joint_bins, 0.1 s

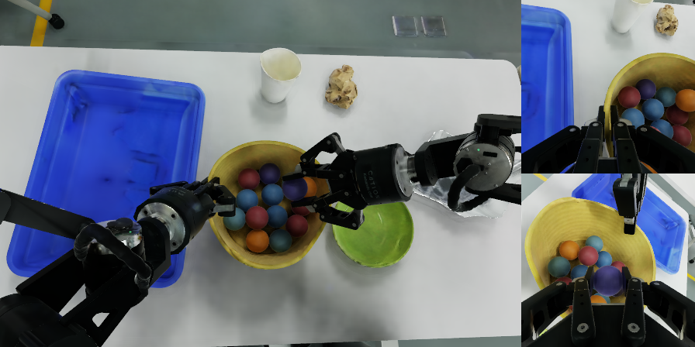R joints 63 -3 -5 69 26 -3 -21, 307 101 172, 4 71 -70, 85 35 40, 39. L joints -5 39 -48 -104 -80 24 -21, 321 229 142, 54 -31 -78, -17 -95 26, 9. Camera 158 198 714, 30 -8 -95, -1 -100 8

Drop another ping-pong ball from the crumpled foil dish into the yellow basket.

128 127 128 129 128 128 128 103 128 128 128 128 128 128 128 0
